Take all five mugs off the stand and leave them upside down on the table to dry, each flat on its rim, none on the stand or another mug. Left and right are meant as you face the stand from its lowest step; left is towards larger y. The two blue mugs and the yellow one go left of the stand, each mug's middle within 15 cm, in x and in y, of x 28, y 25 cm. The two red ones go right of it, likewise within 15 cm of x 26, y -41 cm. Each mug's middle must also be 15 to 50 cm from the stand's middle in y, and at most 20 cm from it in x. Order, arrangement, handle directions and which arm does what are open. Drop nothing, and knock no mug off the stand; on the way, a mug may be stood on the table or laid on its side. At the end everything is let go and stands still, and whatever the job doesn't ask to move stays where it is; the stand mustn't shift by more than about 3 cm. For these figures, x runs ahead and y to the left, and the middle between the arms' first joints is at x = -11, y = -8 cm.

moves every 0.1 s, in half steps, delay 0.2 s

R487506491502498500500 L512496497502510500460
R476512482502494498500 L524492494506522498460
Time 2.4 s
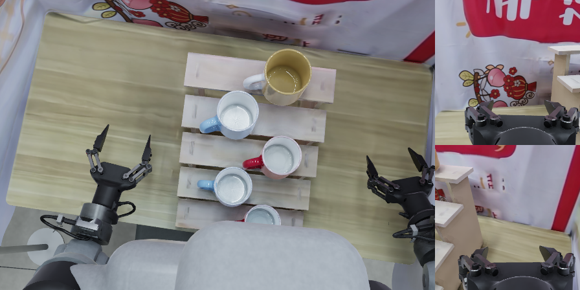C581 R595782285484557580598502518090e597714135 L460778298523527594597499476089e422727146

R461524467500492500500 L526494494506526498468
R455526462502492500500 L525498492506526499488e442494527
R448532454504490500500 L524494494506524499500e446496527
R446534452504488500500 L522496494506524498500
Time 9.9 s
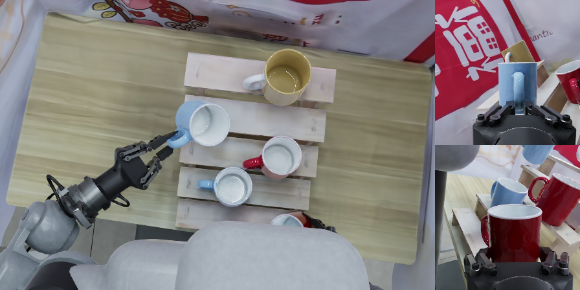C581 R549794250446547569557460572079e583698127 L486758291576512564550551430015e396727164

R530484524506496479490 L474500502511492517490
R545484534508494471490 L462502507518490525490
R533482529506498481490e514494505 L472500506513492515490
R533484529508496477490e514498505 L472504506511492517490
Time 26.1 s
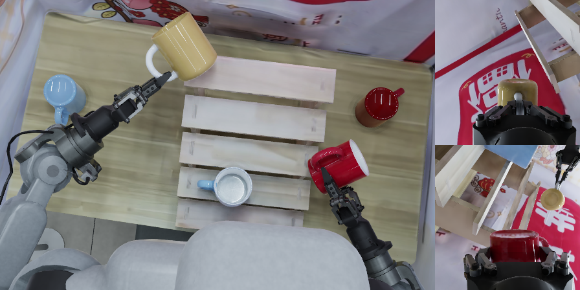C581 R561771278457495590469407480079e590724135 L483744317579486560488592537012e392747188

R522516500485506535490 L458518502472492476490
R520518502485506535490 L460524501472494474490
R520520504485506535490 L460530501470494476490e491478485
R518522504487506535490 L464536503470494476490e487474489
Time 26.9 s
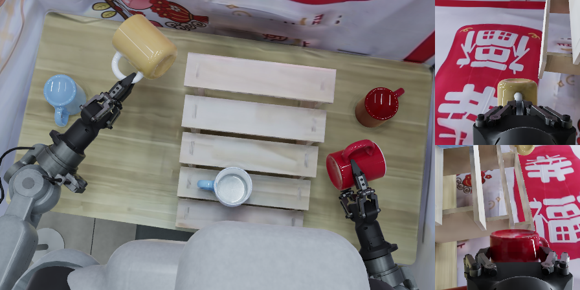C581 R572778280470494595521402501079e590726137 L466753319565487575524597496012e393741179

R511528507489506537490 L476550498474496472490e482484505
R509530507489506537490e527508516 L478552498474494474490
R509528507491506537490e536506519 L480552498474494472490
R505530508491504537490 L478552498476494472490
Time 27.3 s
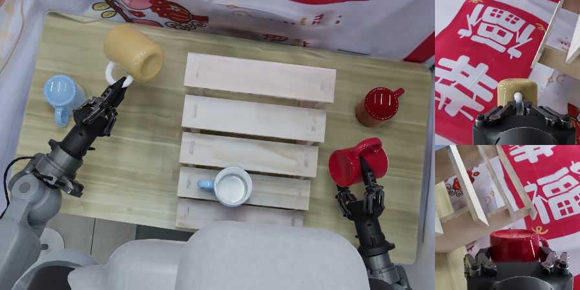C581 R577783282478494597548412506079e592729139 L460763319559490580544587478012e392739178

R505530508489504537490 L478554498476494472490
R507530509491506537490 L480554500475494470490e491498511
R507528509493506537490 L480552500477494470490e489498513
R507530509493506537490e517514517 L480552500480494472490
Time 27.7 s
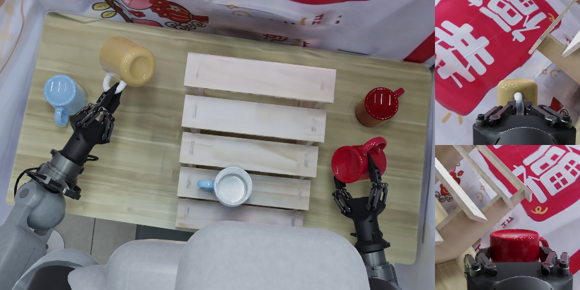C581 R580789284484496599570430508079e596731142 L455774320552494585563570466012e392739179

R505530510491506535490e515514517 L482552500480494472490
R503532510491506535490 L482552500479492470490
R505528512493510537490 L480552500479492468490
R503530512495510537490 L480554500481492467490
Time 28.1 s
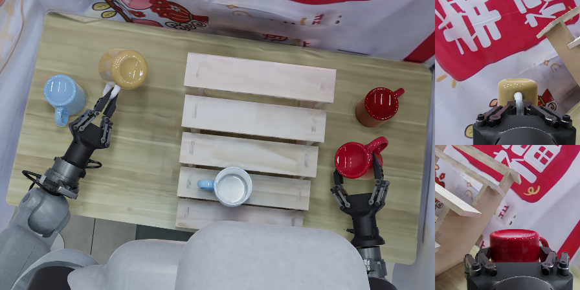C581 R583796287492499600587452507079e598734145 L450785320545498589579547461012e392741180

R501530512495510537490e474528502 L480554502481490469490
R503532514495510537490e462530497 L480556500483490469490
R509528513497512534490 L482552500485492469490
R507516507500508520490 L488532501491496483490
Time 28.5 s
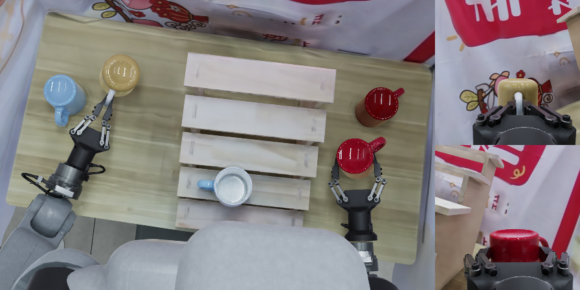C581 R584803289500503600598478501079e595739146 L446797320538501592590520462012e394744182

R499516506499504516490e453520492 L492526501495496488490e523522492
R499524506498506518490e439524489 L492528501495496484490e533528489
R510522505499512516490 L486532501495494486490
R504516504499508514490 L486522503497496490490
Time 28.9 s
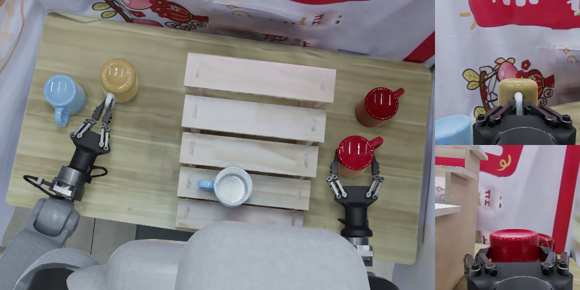C581 R585808291505506600600493496079e589743146 L444805320535504594593504465012e397747182

R498510502499502508490e463512495 L494510501499498494490
R494510501e457512494 L498510500e523516492
R506510498 L500510500e531520489
R502512500502502502490 L496510502502500498490
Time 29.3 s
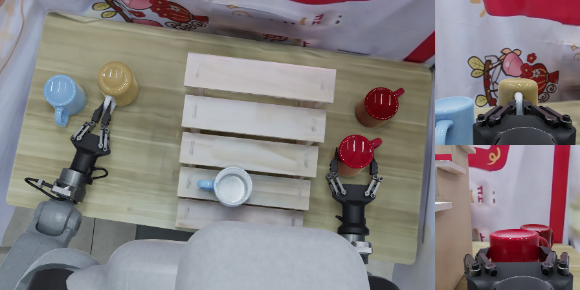C581 R586811292507507599600499493079e583746146 L443809320533504594594499467012e400750181

R498510500 L494508502
R496512500e478510502 L496506502
R494512499e476510500 L500508500e527516492
R500510498 L500506500502500500490e533518487
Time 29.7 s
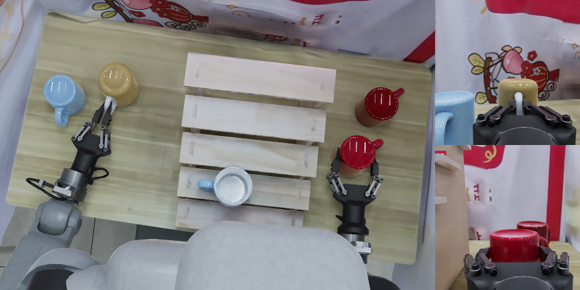C581 R586814292508507599600500492079e580748146 L442812321533504594594498467012e404753180

R500504500 L496502500
L494498502
hold
hold
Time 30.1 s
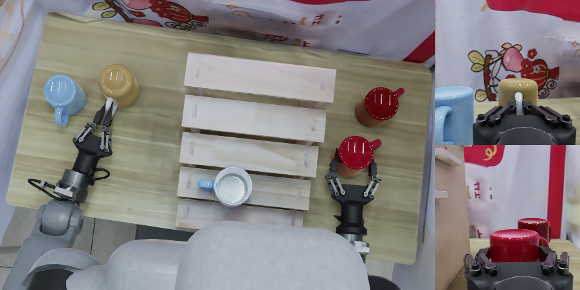C581 R586815292509507599600501491079e577749146 L442813321533504594594498467012e407755179

L500496500
L500496500
L500496500
hold
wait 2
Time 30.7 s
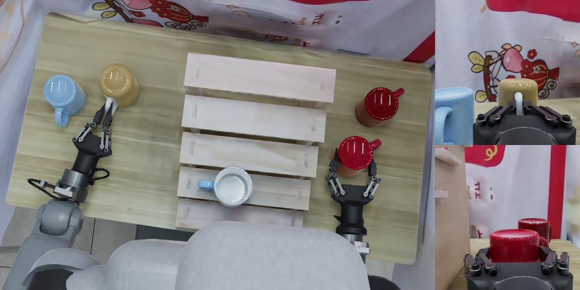C581 R586815292508507599600500492079e577749146 L442813321533504594594498467012e407755179

hold
R500500500500500502514 L500500500500500500535
R500500500500500502512 L500500500500500500535
R500500500500500500510 L500504500498500500528
L500504498498500500510
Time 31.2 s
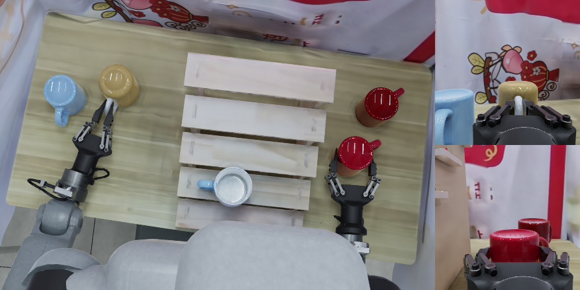C581 R586815292508506599600501492086e577749146 L442812321533503594594498467037e407755180

L500504498
L500504498
hold
hold
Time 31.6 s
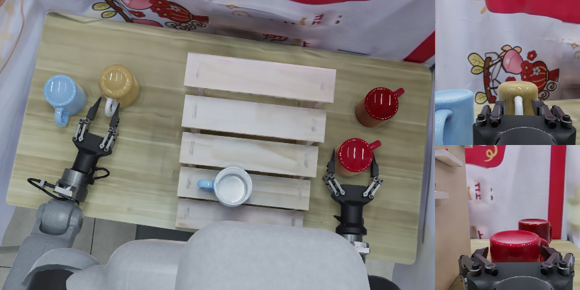C581 R586815292508506599600501492089e577748146 L442812321533503594594498467046e407754179

R499500486 L495500482
R498498474 L489498469
R497494462 L488486455
R496488456 L489476447500504500500e508470451
R496474456 L511472441500518500500e499466460
R497462460 L525472442500526500500
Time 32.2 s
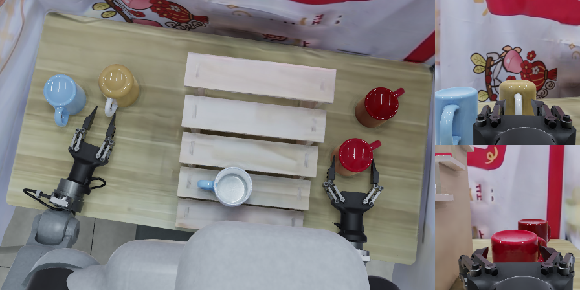C581 R585813286508506600600501492089e577744143 L440811312535504594594498465046e405750174

R500468474 L519478464500520500500
R500458480 L527484468500522500500
R500440480 L543482458500530500500e496490494
R499456486 L530488469500522500500e517504487
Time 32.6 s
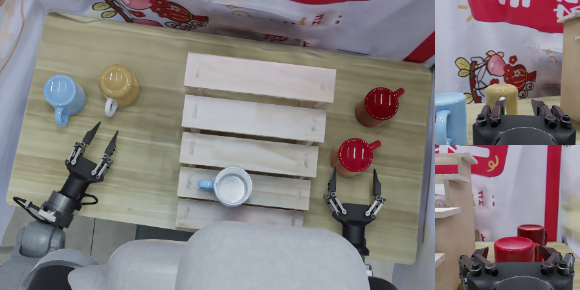C581 R585806280508506599600501492089e577737138 L445806303550504587587498450046e403744170

R499458490 L526486476502520498500
R501444490 L541484464500530500500
R501440492 L549486458500536502500
R499448492 L552486455500538500500e495504510
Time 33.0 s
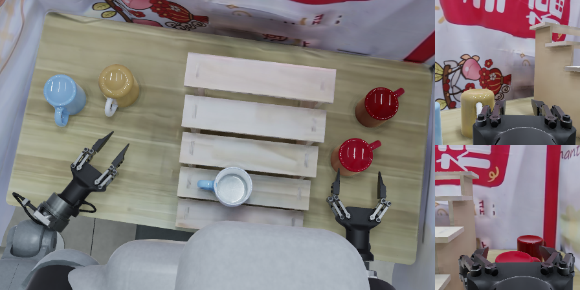C581 R585795278508506599600501492089e578729134 L453804295566504575575497434046e401742171

R500472496 L553486457500536498500e507516509
R502492498 L545482466502532498500
L549484462502536500500
Re512494501 L551486460502538500500e494516527
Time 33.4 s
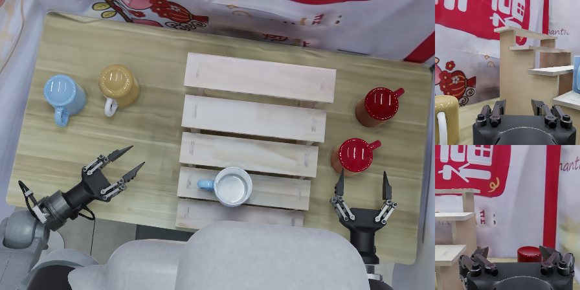C581 R585789277508506599600501492089e578723132 L464801285584504554555497416046e398742174

Re514494501 L553488459502536498500e506526524
R496500498 L549488466502534498500
L528494480502520500500
L523494484502518500500e507518513
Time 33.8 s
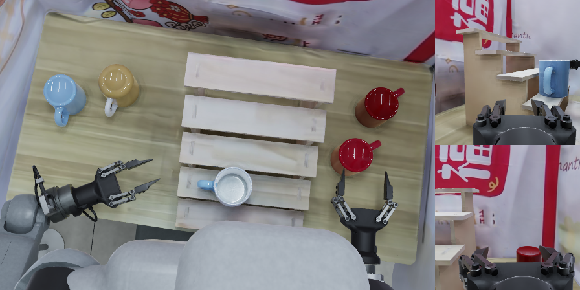C581 R585789277508506599600501492089e580723132 L475799276595503530530497405046e396745180

L532496473500522498500e507522517
L531494481502520498500
L519500486500514500500
L513502491500510500500
